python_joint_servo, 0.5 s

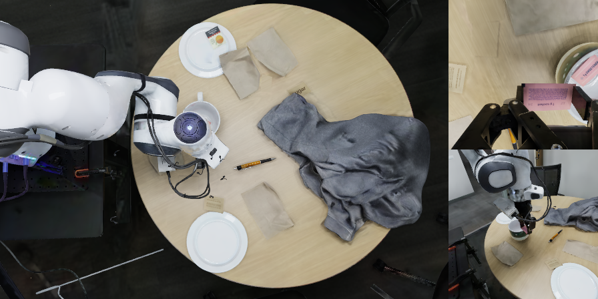R joints -9 21 3 -139 -2 161 -8, 488 -53 116, 1 0 -100, -5 100 0, 62. Camera 552 -211 1381, 0 12 -99, 100 -4 0
arm.servo_j([-0.161, 0.367, 0.045, -2.419, -0.044, 2.812, -0.148])
arm.gripper.move(0.062)

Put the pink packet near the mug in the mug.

arm.servo_j([-0.043, 0.287, 0.075, -2.436, -0.050, 2.731, -0.015])
arm.gripper.move(0.045)
